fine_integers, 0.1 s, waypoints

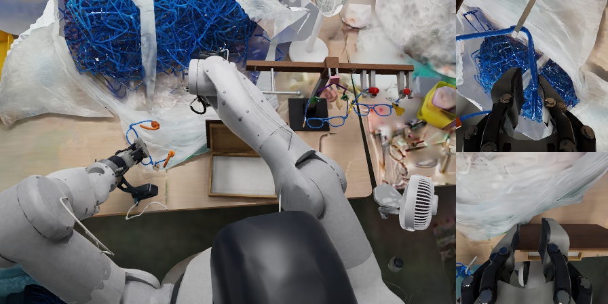R 533 94 190, 26 -1 -97, -1 -100 0, 26. L 409 305 151, 69 -33 -64, -12 83 -55, 16. Camera 45 54 1144, 34 0 -94, 2 -100 0
53256,9444,19046,31095,-176,4107,2551,40919,30490,15132,-4245,23159,-6406,1646

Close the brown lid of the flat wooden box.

53464,9915,18519,31075,-181,4128,2686,40796,30698,14960,-4347,23167,-6363,0
